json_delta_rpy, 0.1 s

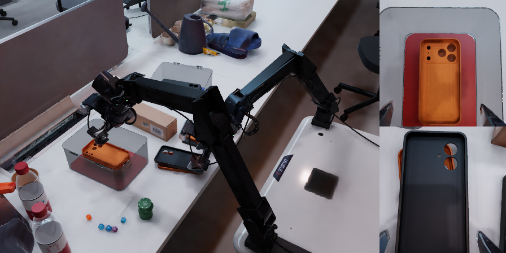R 295 147 45, 55 12 -83, 24 -97 2, 88. L 529 287 142, 49 1 -87, 5 -100 1, 87. Camera -120 866 853, 40 -66 -63, -85 -52 0

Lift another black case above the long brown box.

{"right": {"grip": 1.00}, "left": {"grip": 1.00}}
